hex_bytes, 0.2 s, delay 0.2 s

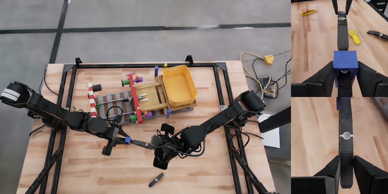R 28 899 175, -56 82 14, 24 0 97, 15. L -100 908 206, 84 50 -21, -24 1 -97, 25. Camera 1017, -1 90 43, 100 1 0

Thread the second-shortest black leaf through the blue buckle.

8258028237FD7FA7FCFFF800800800800800800FFF
